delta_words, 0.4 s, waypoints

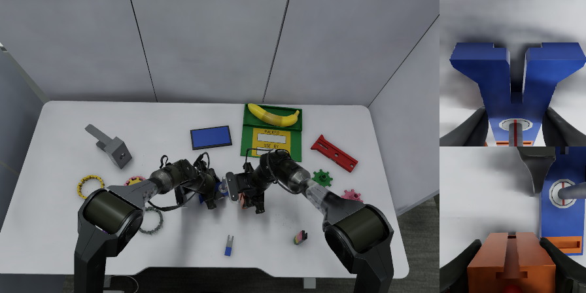R 90 898 297, -26 96 -7, -22 1 98, 46. L 13 933 335, 49 86 12, -23 -1 97, 46. Camera 952, 2 89 46, 100 -2 0

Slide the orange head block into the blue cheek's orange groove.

R right 1 down 1 away 11 tipaway 0 close 46 L left 8 down 17 near 9 tipnear 2 tipleft 2 close 46
